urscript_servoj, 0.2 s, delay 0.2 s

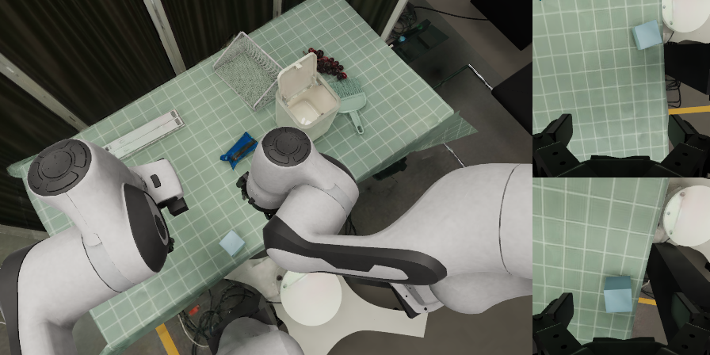R joints 26 -18 22 -155 25 142 58, 269 66 195, -4 18 -98, -96 -26 -1, 85. L joints 0 -40 1 -154 1 112 46, 322 259 304, -4 0 -100, -100 0 4, 85. Camera 141 113 964, 24 -12 -96, -47 -89 0
servoj([0.4504, -0.3068, 0.3877, -2.7063, 0.4279, 2.4838, 1.0128]) # right
rq_move(0) # right
servoj([0.0048, -0.6965, 0.0148, -2.6864, 0.0156, 1.9473, 0.7982]) # left
rq_move(0) # left

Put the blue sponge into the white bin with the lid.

servoj([0.4866, -0.0901, 0.4423, -2.6302, 0.4623, 2.6340, 1.0275]) # right
